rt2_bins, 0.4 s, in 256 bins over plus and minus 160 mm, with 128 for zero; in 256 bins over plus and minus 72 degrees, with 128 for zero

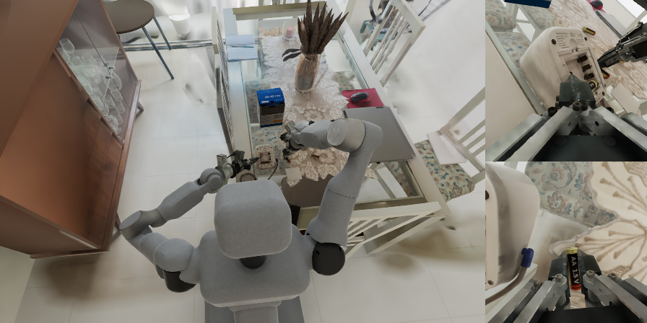R 552 -240 16, 24 11 -96, 43 -90 0, 14. L 532 -91 58, 54 -76 -38, -59 -65 47, 0. Camera -155 23 1143, 53 -3 -85, -9 -100 -3

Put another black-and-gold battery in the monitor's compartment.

0 124 135 160 132 123 148 255 128 128 128 128 128 128 255
